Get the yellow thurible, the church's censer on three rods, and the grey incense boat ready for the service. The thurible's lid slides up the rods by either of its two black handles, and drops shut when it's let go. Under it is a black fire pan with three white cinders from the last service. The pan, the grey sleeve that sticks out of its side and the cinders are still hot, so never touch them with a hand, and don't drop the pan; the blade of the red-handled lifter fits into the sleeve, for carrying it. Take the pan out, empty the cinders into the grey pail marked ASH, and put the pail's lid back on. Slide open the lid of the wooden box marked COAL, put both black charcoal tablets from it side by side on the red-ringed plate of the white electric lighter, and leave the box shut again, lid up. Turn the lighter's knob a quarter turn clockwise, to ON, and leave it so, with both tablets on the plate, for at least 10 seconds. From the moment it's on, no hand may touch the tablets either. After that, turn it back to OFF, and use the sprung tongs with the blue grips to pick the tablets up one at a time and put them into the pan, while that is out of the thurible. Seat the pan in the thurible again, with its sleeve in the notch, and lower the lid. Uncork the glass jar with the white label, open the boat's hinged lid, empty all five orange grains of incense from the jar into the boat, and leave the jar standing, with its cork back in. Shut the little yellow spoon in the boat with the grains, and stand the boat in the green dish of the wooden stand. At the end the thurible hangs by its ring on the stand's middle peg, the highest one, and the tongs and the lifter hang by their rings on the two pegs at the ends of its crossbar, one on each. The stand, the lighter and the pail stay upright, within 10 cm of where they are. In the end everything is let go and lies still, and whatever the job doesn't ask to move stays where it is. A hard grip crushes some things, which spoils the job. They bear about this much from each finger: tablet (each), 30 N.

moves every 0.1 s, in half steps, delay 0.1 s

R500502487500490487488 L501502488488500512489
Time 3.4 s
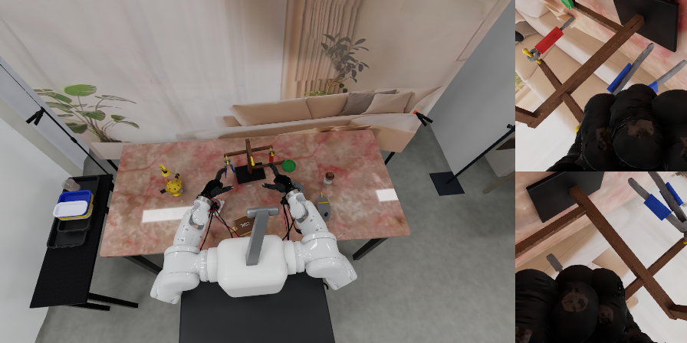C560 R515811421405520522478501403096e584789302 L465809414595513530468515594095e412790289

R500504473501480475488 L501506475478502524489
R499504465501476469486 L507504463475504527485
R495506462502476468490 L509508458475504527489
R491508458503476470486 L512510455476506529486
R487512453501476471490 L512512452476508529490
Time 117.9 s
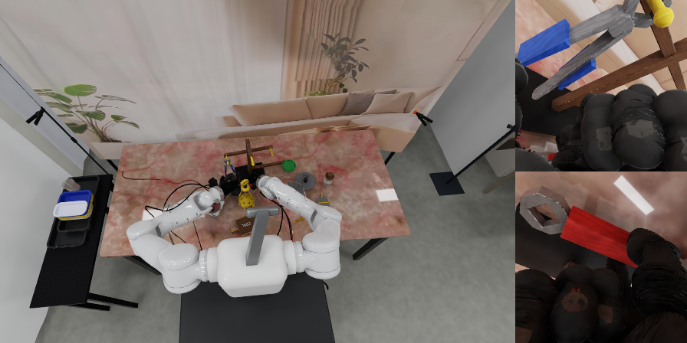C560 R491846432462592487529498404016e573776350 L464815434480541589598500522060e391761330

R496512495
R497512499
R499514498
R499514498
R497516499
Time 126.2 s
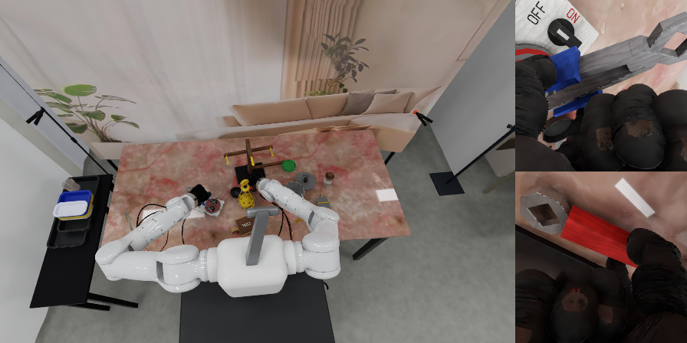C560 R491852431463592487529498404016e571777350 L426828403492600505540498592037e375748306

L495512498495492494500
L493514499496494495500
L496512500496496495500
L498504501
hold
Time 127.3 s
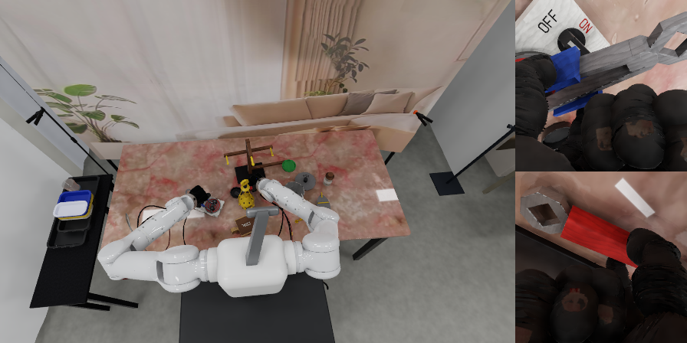C560 R491852431463592487529498404016e571777350 L424833403497600500535501594037e376751307

L499520498499500498481
L499510498500500500481
L500502500500500500489
L499502498500500500489
L499502498498500501489
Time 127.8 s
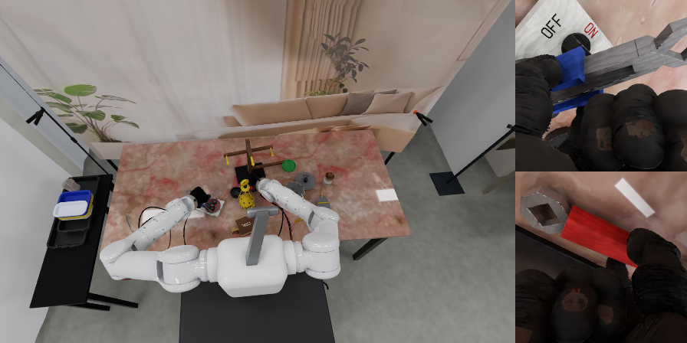C560 R491852431463592487529498404016e571777350 L424836403497600500535501594032e377752307

L499488498
L500474500
L502462504
L500458504
L500472504
L498486505
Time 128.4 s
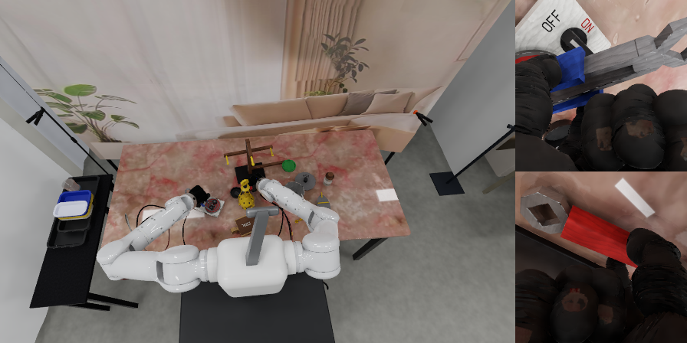C560 R491852431463592487529498404016e571777350 L425830402497600499535502594031e376750307

L499496503
L499496503
L499496503
L499496503
L499496503
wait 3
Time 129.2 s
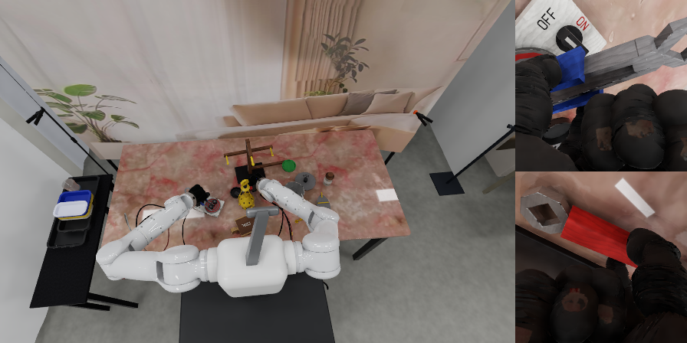C560 R491852431463592487529498404016e571777350 L424829402497600500535502594031e376750307

hold
L521494521500496500490
L542488542500492500490
L540488538503494496490
L535496541504496498490
L535504550500494500490
L535502541
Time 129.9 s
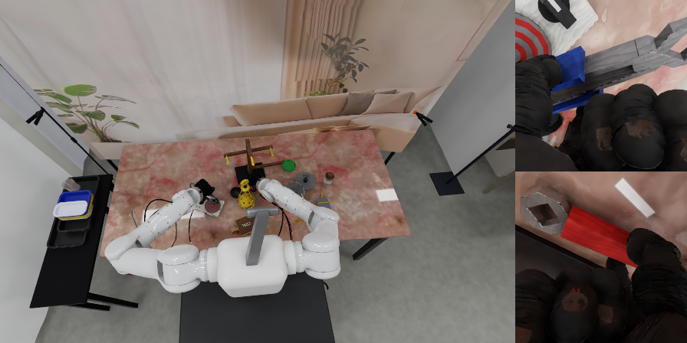C560 R491852431463592487529498404016e571777350 L432828411497600500531501595031e380755313

L531508543
L535516550501498502490
L532512538
L532516538
L534524548
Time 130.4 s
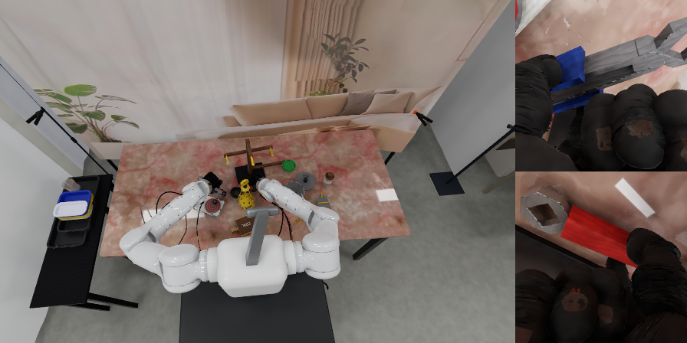C560 R491852431463592487529498404016e571777350 L440830422497600500529500596031e388762323

L532520535
L537520531497502499490
L545524534498504501490
L542518527
L538510506500506500490
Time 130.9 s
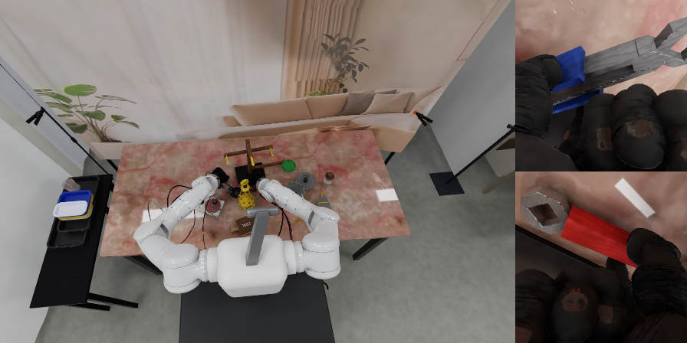C560 R491852431463592487529498404016e571777350 L450834431497600500530501595031e397767332

L538506495500508500490
L542506491500508500490
L536504492500508500490
L522502494
L513508494
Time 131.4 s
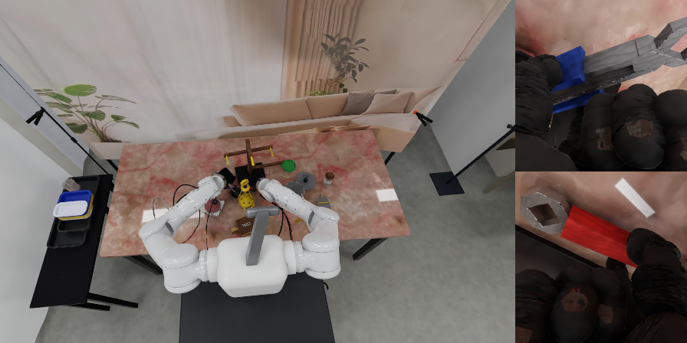C560 R491852431463592487529498404016e571777350 L457835430497600500535501594031e400768334

L513512494
L514516491
L508518494
L502520495
L501522497
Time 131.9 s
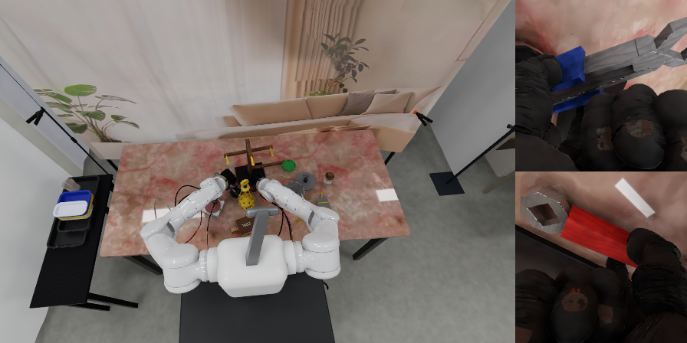C560 R491852431463592487529498404016e571777350 L460837430497600500536501593031e401769334

L501520497
L503514496500502500514
L501508497500502500509
L500506496
L500506496
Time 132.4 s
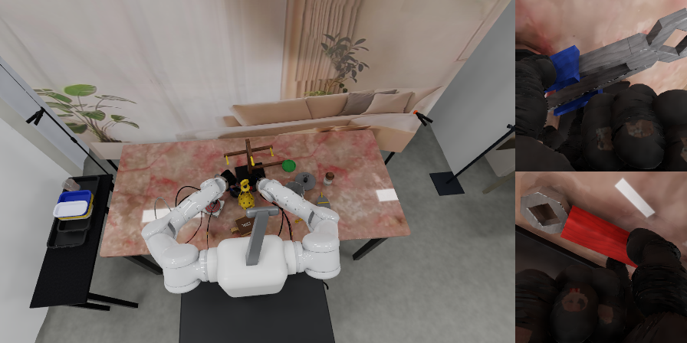C560 R491852431463592487529498404016e571777350 L460839430497600501537500593037e402769334

L500506496
L500506496
L501504497
hold
hold
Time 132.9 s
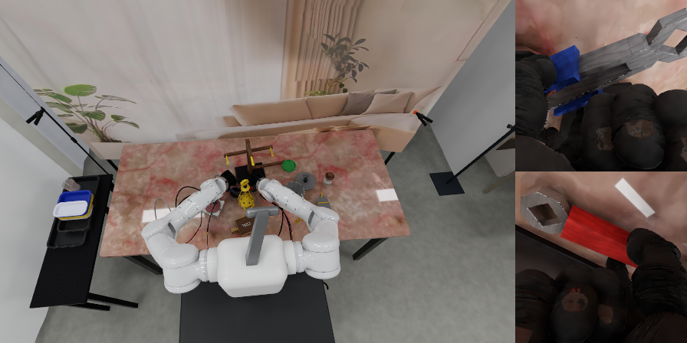C560 R491852431463592487529498404016e571777350 L460840429497600500537501593037e402769334

hold
L492480506
L484460512504498503500
L458456518509496505500
L440466518513494505500
L429478514512492507500
L438476492509492505500
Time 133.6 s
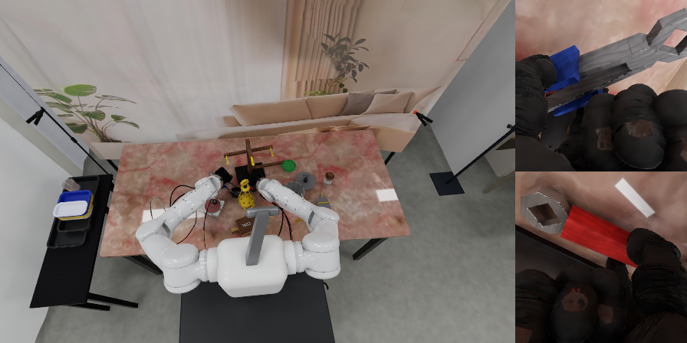C560 R491852431463592487529498404016e571777350 L450834432493600506534497594037e397766332

L446470470505494502500
L443468461504494500500
L465480477
L470486470499494498500
L467482454497494495500
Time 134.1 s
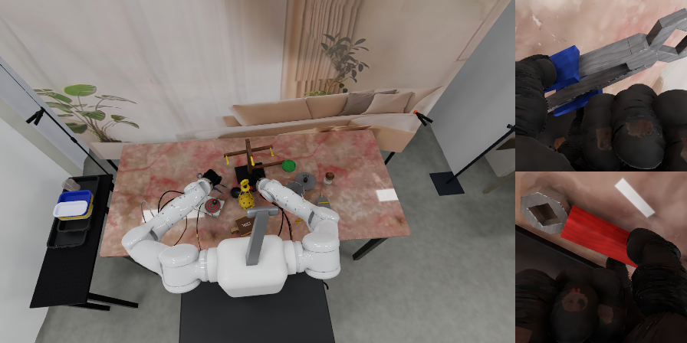C560 R491852431463592486529498404016e571777350 L438828425492599509529494595037e388762323

L456482450496492497500
L470488465
L481500474496496497500
L482510476495494494500
L483512477495494494500
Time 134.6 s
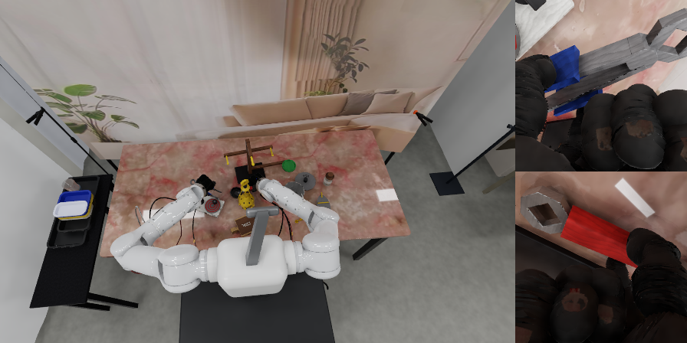C560 R491852431463592486529498404016e571777350 L431827416494600505524496597037e382757316

L487510482496496495500
L489508487496498497500
L491504491496498497500
L491504491496498497500
L489504492496498497500
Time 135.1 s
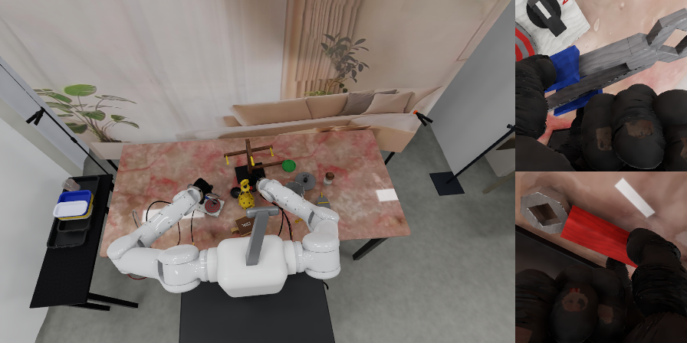C560 R491852431463592486529498404016e571777350 L428830412498600501521500598037e380756313

L491506491496496497500
L490504494
L494500496
hold
hold
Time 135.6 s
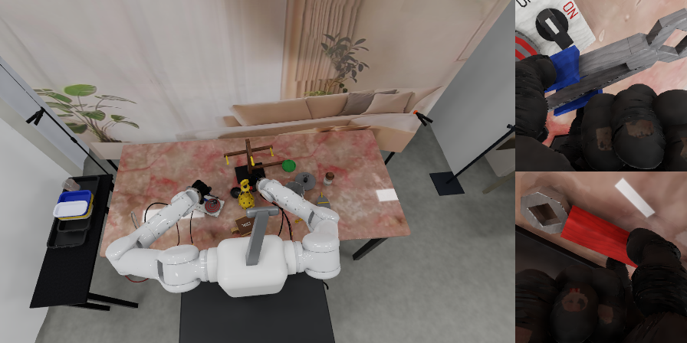C560 R491852431463592486529498404016e571777350 L426831410499600499519502598037e379756312

hold
hold
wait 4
L500512500
L500524500
L499532498
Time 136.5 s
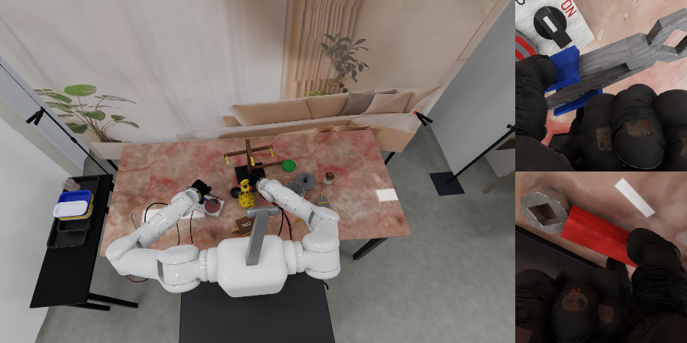C560 R491852431463592486529498404016e571777350 L426832410499600499519501598037e380756312

L500534496
L501522497499502498481
L501510497499502498481
L499504498500500500489
L499504498498500501489
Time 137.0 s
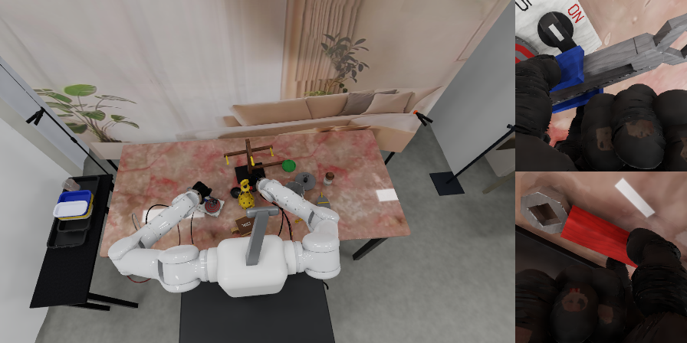C560 R491852431463592486529498404016e571777350 L426836410500600500520500598032e380757312

L499502498498500501489
L499488498
L500474500
L502462504
L500460504
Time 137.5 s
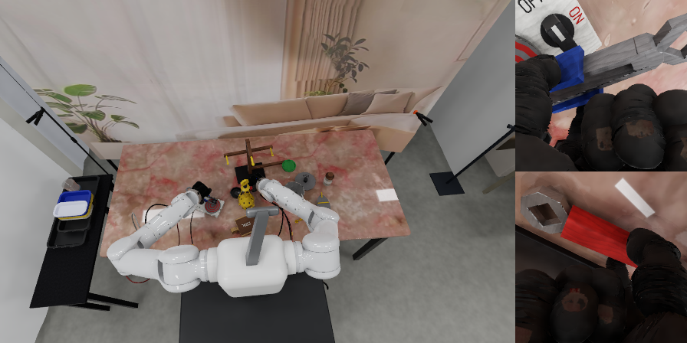C560 R491852431463592486529498404016e571777350 L426834409500600498519502598032e380756312

L500474504
L499488503
L501496502
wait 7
L526502517500490500490
L549504534500478500490
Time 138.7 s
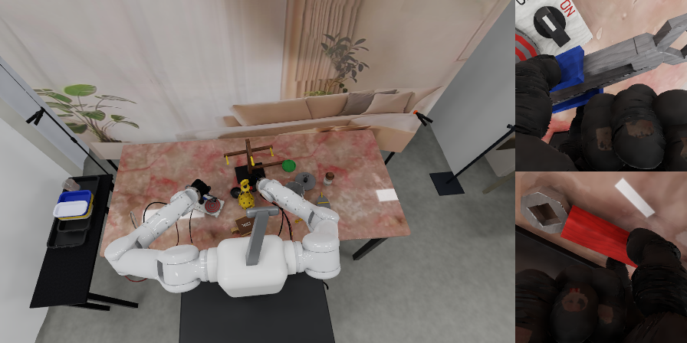C560 R491852431463592486529498404016e571777350 L426830410499600499518502598032e380756312

L552502535502482499490
L549506534502482499490
L551510538500476500490
L551510529499482498490
L550516521499486498490
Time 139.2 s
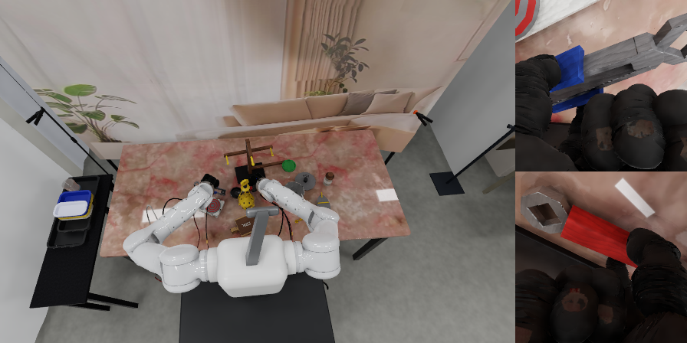C560 R491852431463592486529498404016e571777350 L439831419500600499499501600031e390766322

L543522515500488500490
L547522511500490500490
L530518508498492501490
L522520505
L513522505500496500490
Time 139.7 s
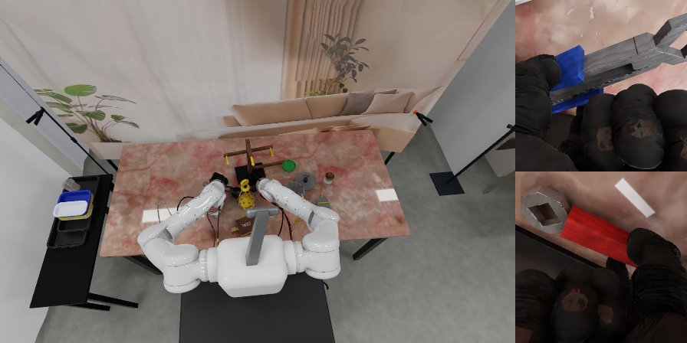C560 R491852431463592486529498404016e571777350 L449834423500600499490501599031e399771329

L512522501
L511520499
L505514497
L501514497
L498518496
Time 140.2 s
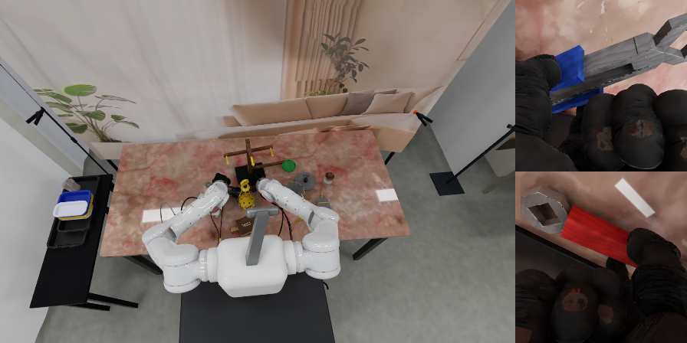C560 R491852431463592486529498404016e571777350 L451837424501600499488501599031e402773330

L498522496
L498522496
L498514496
L498508496499498503514
L499506498501498502509
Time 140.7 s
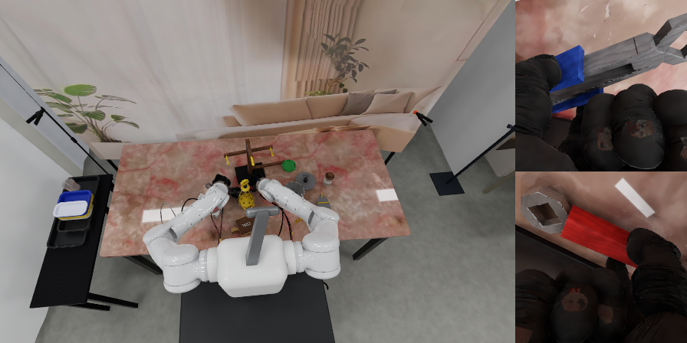C560 R491852431463592486529498404016e571777350 L451840423500600499488501599032e403774330

L501506497
L499504498
L498504496
L499504498
hold
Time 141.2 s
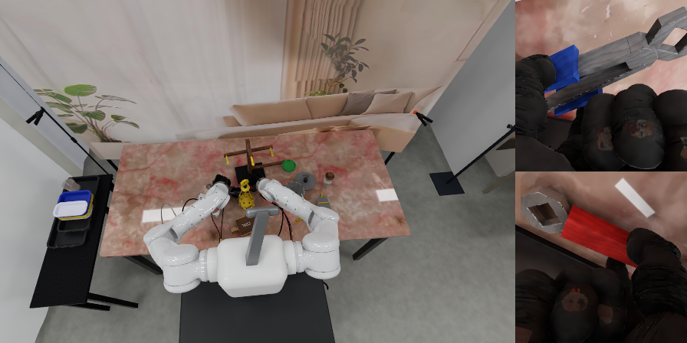C560 R491852431463592486529498404016e571777350 L451841423500600499488501599037e403774330

hold
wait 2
L499476503501502502500
L500452504504504503500
L502444514514514507492
L503452521521520512492
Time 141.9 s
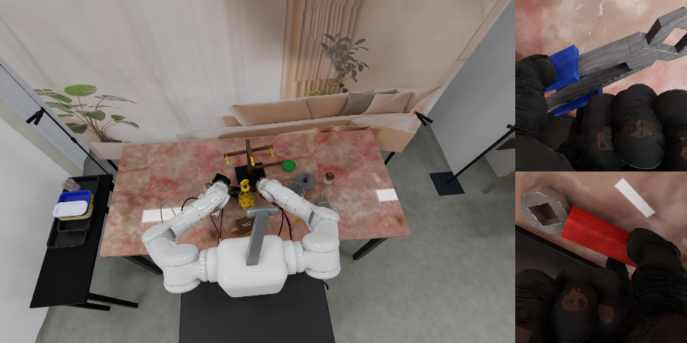C560 R491852431463592486529498404016e571777350 L451836424498600502490498600036e402772330

L502464514522522514490
L507466510523524516494
L507468505523524516492
L511472504523522516495
L509476500523522516490
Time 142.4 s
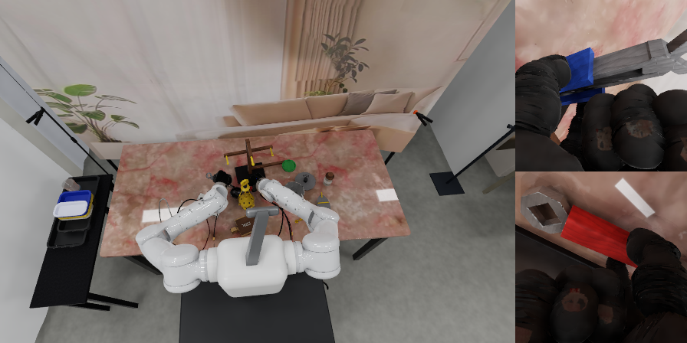C560 R491852431463592486529498404016e571777350 L452827427487596524512477597023e397769328

L512478497523524516490
L511480495523524516481
L513482494521522516481
L513486494521522516481
L514486493521522516490
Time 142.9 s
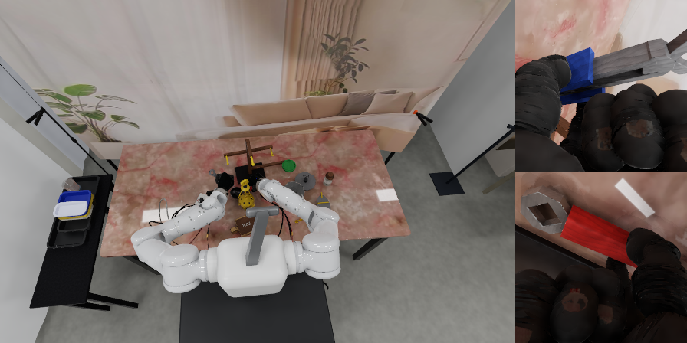C560 R491852431463592486529498404016e571777350 L456821427481586547536461585023e393767326

L513488494521522516490
L515490495521522516490
L513492498519522517490
L513494500519522517490
L513492505522522518490
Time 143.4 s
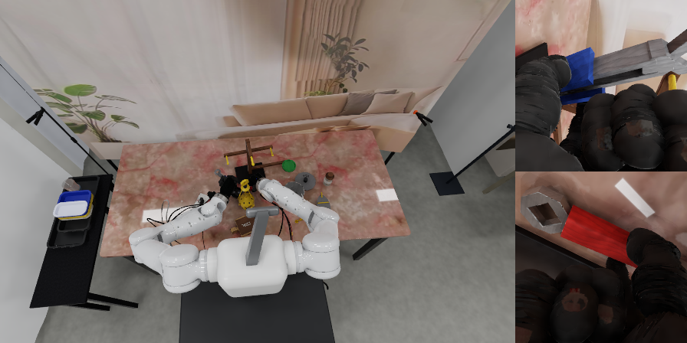C560 R491852431463592486529498404016e571777350 L460818426482572567558453566023e392766325

L514496507522522518490
L514496511519522517490
L515498513519522517490
L516496519519522517490
L514500520517520516490
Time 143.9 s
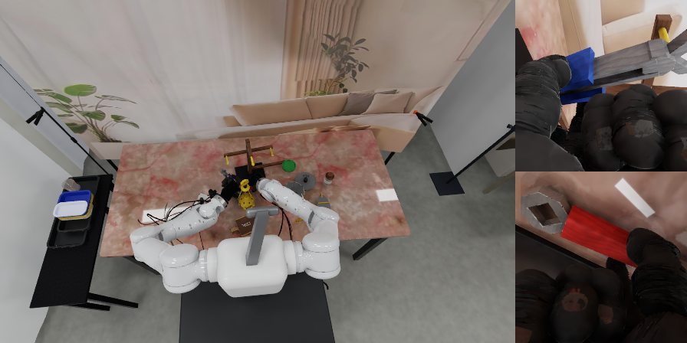C560 R491852431463592486529498404016e571777350 L465817427487555583578454543023e392766326

L509498518514514511490
L505498515510508506490
L505498515508508507490
L506498517508510507490
L506498517508510507490
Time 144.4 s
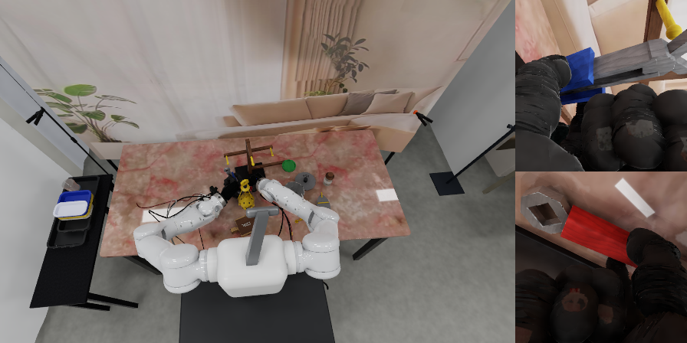C560 R491852431463592486529498404016e571777350 L468817431493545589586457528023e394766329

L505498515508508507490
L503496512506504504490
L501496506
L502498504
L499498503
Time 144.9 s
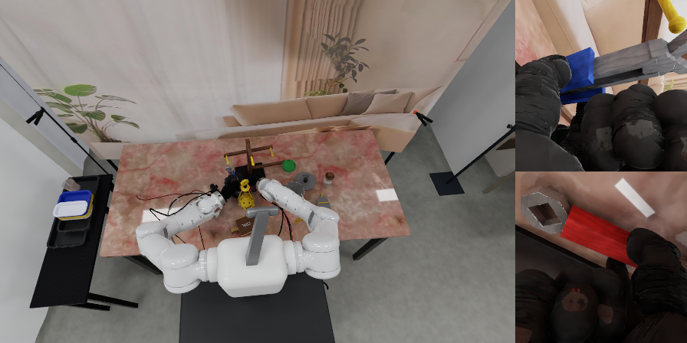C560 R491852431463592486529498404016e571777350 L469817433496541591589459522023e396766331

hold
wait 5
L499498507490498498490
L501498515479496497490
L501492521488498497490
L500490524
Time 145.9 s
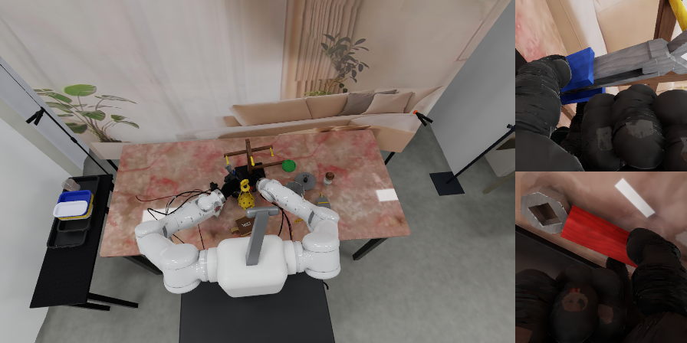C560 R491852431463592486529498404016e571777350 L468818435495549587588461527023e396765332

L496498524
L496496524
L499496516
L500496513
L498498514
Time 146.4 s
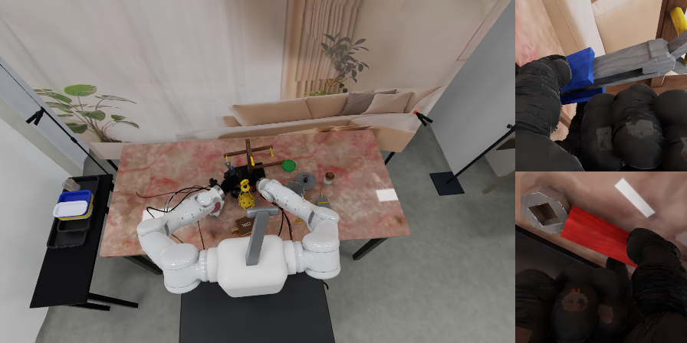C560 R491852431463592486529498404016e571777350 L468817439495549587588460527023e397765334

L497496517
L499496516
L499496516
L499496516
L499496512
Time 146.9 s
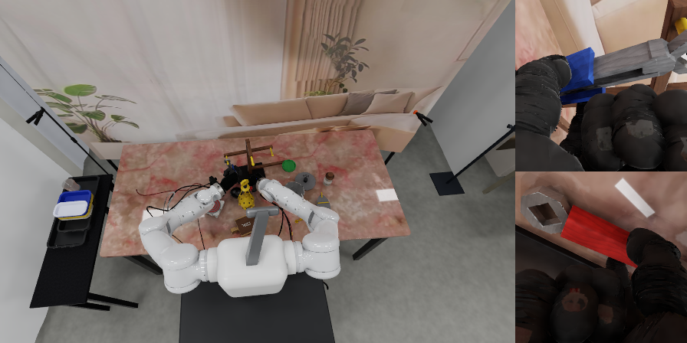C560 R491852431463592486529498404016e571777350 L467817443495549587588460527023e399765336

L501496506
hold
L503498501
L503498501
hold
hold
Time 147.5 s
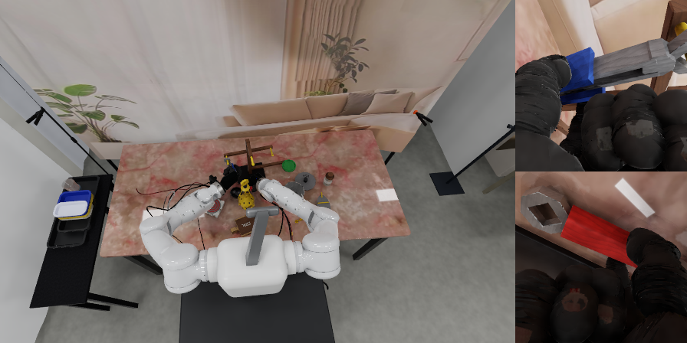C560 R491852431463592486529498404016e571777350 L467817444495549587588460527023e400765336

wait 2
L500506500
L503510501
L502510499500500500540
L501506497500500500540
L501504497498500501532
L500508496499500503508
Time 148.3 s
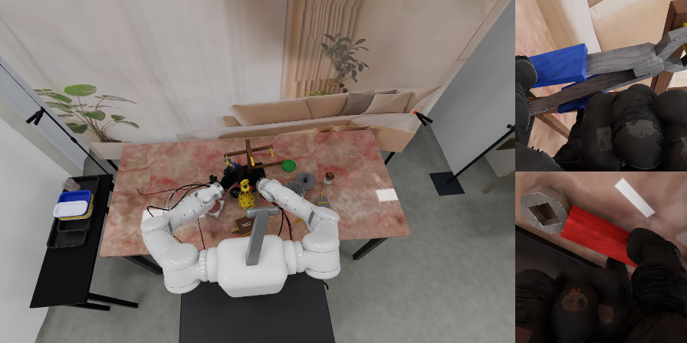C560 R491852431463592486529498404016e571777350 L467817444495548587587460527055e400766336

L501504497
L501504497
L501504497
hold
hold
hold
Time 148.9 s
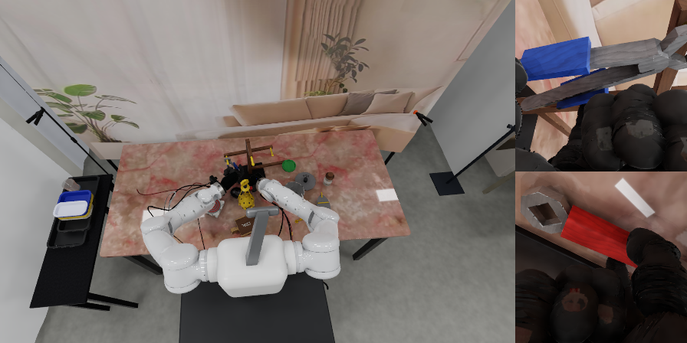C560 R491852431463592486529498404016e571777350 L467818444495549587588460527060e400766336

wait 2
R500484500 L506500471
R498470501 L513500443497500499500
R507462514 L512502437490502494500
R516462528 L506500448486502489500
R532464540501500502490 L496496469481502484493
R542466546 L491494480474502479493
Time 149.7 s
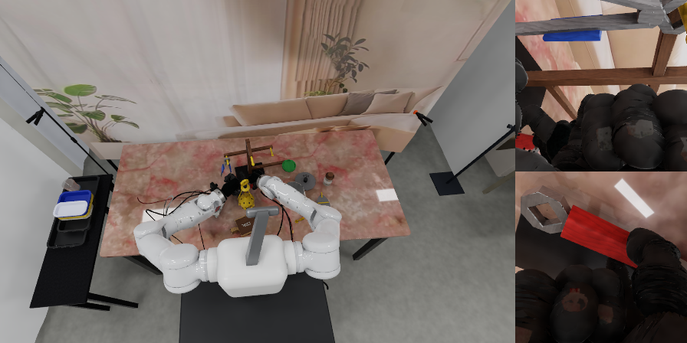C560 R493846433463592485530497405016e574775351 L469819432498556583586458530059e394765331

R559468545501498502490 L487494486472500478492
R563468534499496503490 L487496486474500477495
R570474522499498503490 L489498485474502479494
R571476510501496502490 L489500485473502480500
R571482495501494502490 L490500485474500477489
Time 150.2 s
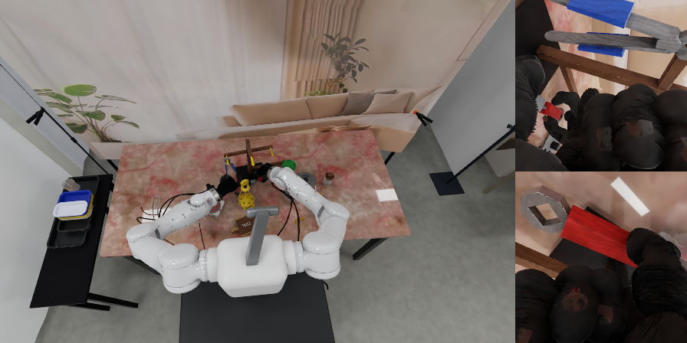C560 R506839439461591483533496406016e581770352 L466819428512574566577451541047e390762327

R570486484499492503490 L490502483474500477491
R568492472497490504490 L491508482472502478500
R567492468499488503490 L492508484474502477500
R548496466497480504490 L490510485474500477500
R530498466496474506490 L490514483472500478500
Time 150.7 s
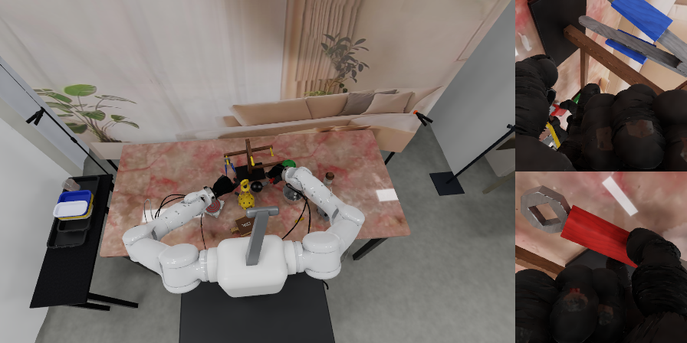C560 R521836433461589477544496410016e593766347 L466821422530585544567448553035e388761325

R515500484499484503490 L492516484474500477500
R511500499 L493518486474500477500
R502496504 L498522487472500478500
R501496502 L501522488474502477500
L504522489476502478500
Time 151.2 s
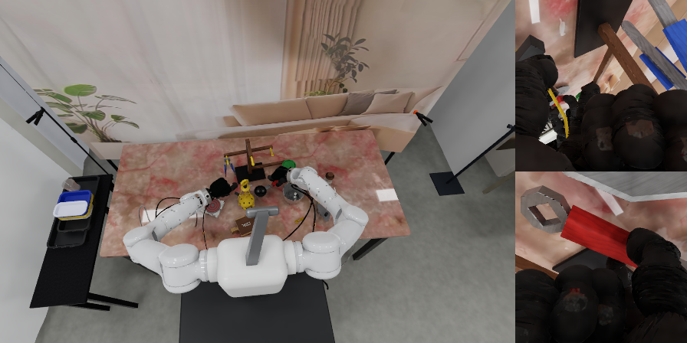C560 R524836430462588473552496415016e596765346 L465827417548585521557451566035e389763324

L502520495479500484500
L503516496482500486500
L504510500488500488500
L504510500490500489500
L504510500490500489500
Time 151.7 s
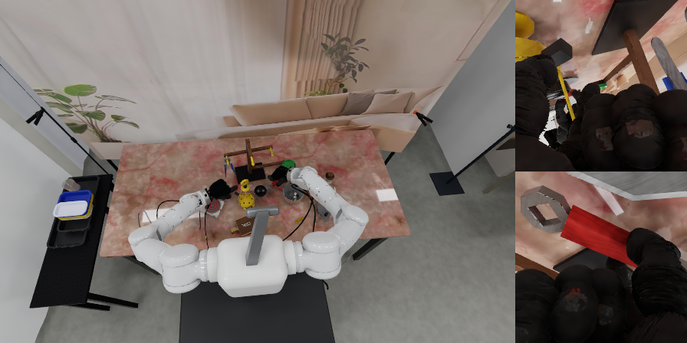C560 R524836430462588473552496415016e596765346 L467831415560580506552455573035e392766326

L503512501489500490500
L503512501489500492500
L502504504496500495500
hold
L499498503
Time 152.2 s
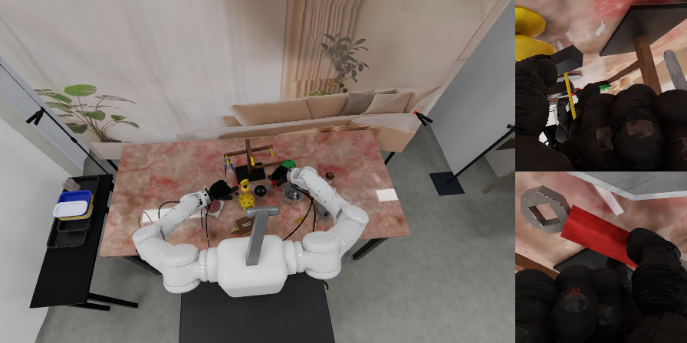C560 R524836430462588473552496415016e596765346 L468834414565576500549458576035e395768328

L499498503
L499498503
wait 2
L510510502
L521520501
L526528499
L525532497
L515522495497500499466
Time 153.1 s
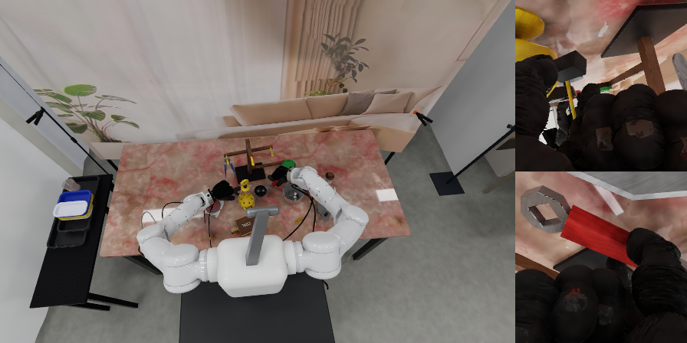C560 R524836430462588473552496415016e596765346 L472837415565576501549457576035e398770329

L505510496497500499466
L499504498498500501492
L499502498498500501492
L499502498500502500492
L499484498
